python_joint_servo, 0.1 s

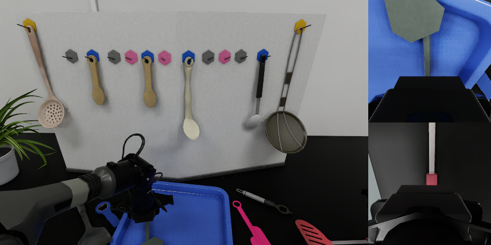R joints -36 114 -84 -11 59 60, 308 -577 58, -2 -17 -99, 100 -4 -1, 44. L joints -33 119 -89 10 57 -45, 389 84 58, 25 4 -97, -12 99 1, 32. Camera 1 -12 549, 90 -4 -43, -5 -100 0
right.servo_j([-0.633, 1.988, -1.470, -0.194, 1.034, 1.048])
right.gripper.move(0.044)
left.servo_j([-0.578, 2.070, -1.560, 0.179, 0.993, -0.791])
left.gripper.move(0.032)

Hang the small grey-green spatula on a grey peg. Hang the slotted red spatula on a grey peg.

right.servo_j([-0.634, 2.025, -1.408, -0.207, 0.928, 1.075])
left.servo_j([-0.577, 2.109, -1.506, 0.191, 0.892, -0.814])
left.gripper.move(0.033)
